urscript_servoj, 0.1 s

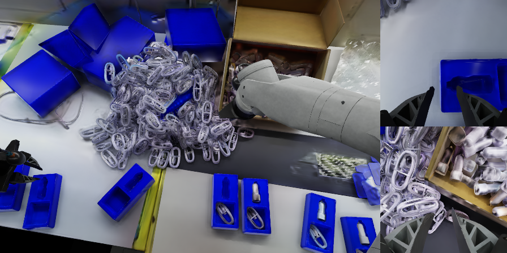R joints 13 -61 -37 -86 130 41 -27, 522 -113 140, 28 7 -96, 45 -89 7, 28. L joints -41 -23 105 -80 -45 -26 -37, 269 476 57, 7 -34 -94, -98 -21 0, 35. Camera 113 -25 838, 44 6 -90, 14 -99 0
servoj([0.2284, -1.0616, -0.6531, -1.5003, 2.2707, 0.7130, -0.4740]) # right
rq_move(167) # right
servoj([-0.7224, -0.3950, 1.8403, -1.3955, -0.7906, -0.4466, -0.6418]) # left
rq_move(146) # left

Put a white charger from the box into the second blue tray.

servoj([0.1098, -1.1516, -0.5797, -1.2574, 2.3009, 0.7145, -0.4764]) # right
rq_move(168) # right
rq_move(142) # left
